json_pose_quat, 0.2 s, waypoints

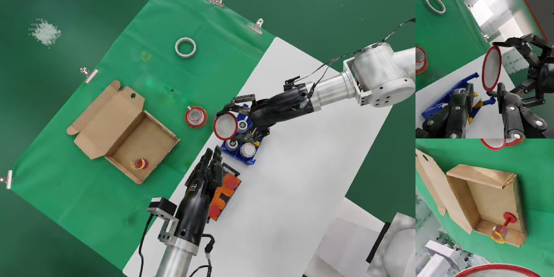R 428 -50 281, 59 64 -49, -79 33 -51, 85. L 414 34 308, 22 -87 -43, -51 -48 71, 28. Camera 402 84 886, 8 -13 -99, -83 -55 0
{"right": {"position": [0.428, -0.050, 0.281], "rotation": [0.500, -0.575, 0.646, 0.052], "gripper": 0.085}, "left": {"position": [0.414, 0.034, 0.308], "rotation": [0.478, 0.829, -0.172, 0.234], "gripper": 0.028}}

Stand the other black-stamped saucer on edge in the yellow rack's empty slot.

{"right": {"position": [0.427, -0.047, 0.284], "rotation": [0.503, -0.576, 0.642, 0.052], "gripper": 0.071}, "left": {"gripper": 0.027}}
